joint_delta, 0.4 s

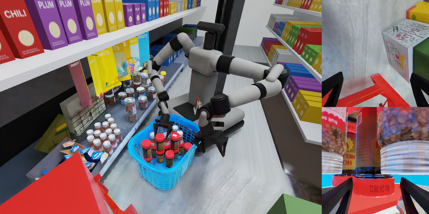R joints -43 29 -82 -106 -120 -12 -35, 407 119 89, 61 52 -59, -65 76 0, 63. L joints -18 92 -10 -120 -27 -60 -92, 341 422 210, -5 47 -88, -22 86 47, 89. Camera 781 687 761, -45 -69 -56, -84 55 0

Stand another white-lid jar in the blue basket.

R459489529489581446499502
